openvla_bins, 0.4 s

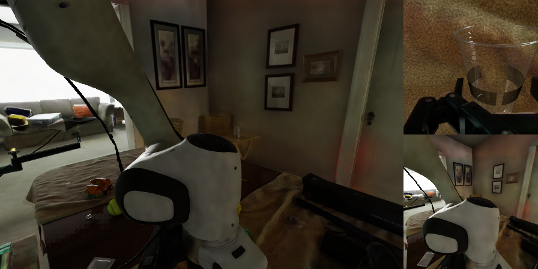R 11 340 362, 0 96 26, 8 -26 96, 82. Camera 487, -2 -97 -26

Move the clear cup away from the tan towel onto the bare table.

116 133 130 128 128 128 238
